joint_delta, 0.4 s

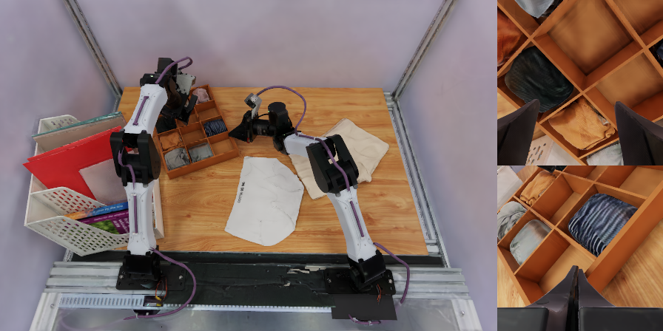R joints 27 144 99 31 -47 17, 492 88 66, 25 95 -17, 84 -30 -46, 0. L joints -3 136 131 -59 0 18, 536 286 97, 42 -3 -91, -34 -93 -12, 71. Camera -173 6 958, 51 2 -86, 2 -100 -1

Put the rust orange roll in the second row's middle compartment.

R503504496478516489500 L535512515618457350499
